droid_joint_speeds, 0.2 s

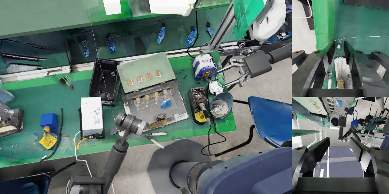R joints -85 43 79 -107 129 70 94, 368 -174 296, 1 100 -10, -99 0 -11, 52. L joints 52 76 128 103 144 126 -129, 355 280 19, -2 8 -100, 99 -15 -3, 23. Camera 183 230 1226, 24 -10 -97, -38 -92 0

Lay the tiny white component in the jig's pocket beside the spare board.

[0.00, 0.00, 0.00, 0.00, 0.00, 0.00, 0.00, 0.28, 0.02, 0.00, 0.02, -0.01, 0.01, -0.03, 0.00, 0.70]
